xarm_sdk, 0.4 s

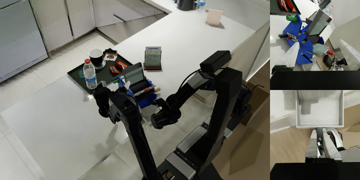R 206 54 57, 40 -12 -91, -27 -96 1, 14. L 417 125 202, 41 -88 -22, -45 -41 79, 98. Camera -235 649 1148, 48 -45 -75, -69 -73 0
right.set_servo_cartesian([206.1, 54.3, 57.2, 179.5, -24.9, -15.3])
right.set_gripper_position(118)
left.set_servo_cartesian([416.7, 125.1, 202.2, 105.6, -34.5, 16.2])
left.set_gripper_position(841)

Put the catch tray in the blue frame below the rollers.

right.set_servo_cartesian([212.7, 46.6, 55.8, 179.3, -24.6, -11.5])
right.set_gripper_position(0)
left.set_servo_cartesian([416.9, 125.4, 202.1, 105.6, -34.5, 16.2])
left.set_gripper_position(850)
